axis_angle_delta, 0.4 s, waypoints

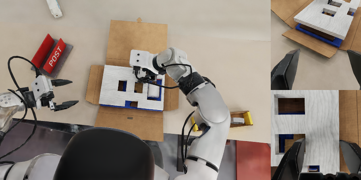R 334 10 50, -6 49 -87, 100 10 -1, 50. L 214 212 92, 48 -74 -47, -83 -55 1, 66. Camera 83 -21 684, 29 6 -96, 19 -98 0

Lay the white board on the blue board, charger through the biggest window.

right position: 0.1 0.5 0.2; rotation: -0.78 -0.62 -0.01 2.7; gripper: 3.3
left gripper: 6.7
